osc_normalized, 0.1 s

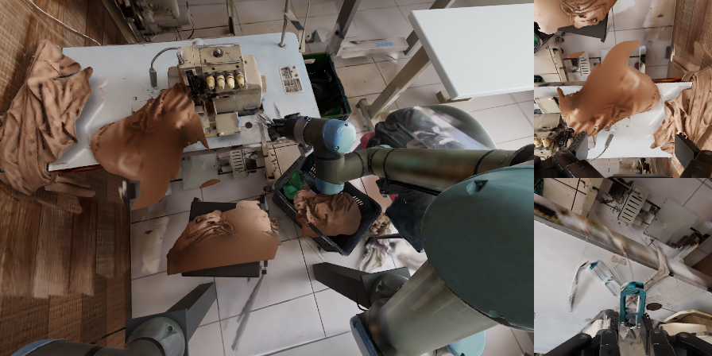R 617 -67 66, 60 36 -71, -52 85 -1, 24. L 373 412 436, 49 0 -87, 0 100 0, 88. Camera 229 64 702, 29 -12 -95, -15 -99 8

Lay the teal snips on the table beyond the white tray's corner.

[0.085, -0.106, -0.001, 0.022, -0.041, -0.173, 0.99, 0.000, 0.000, 0.000, 0.000, 0.000, 0.000, -1.00]
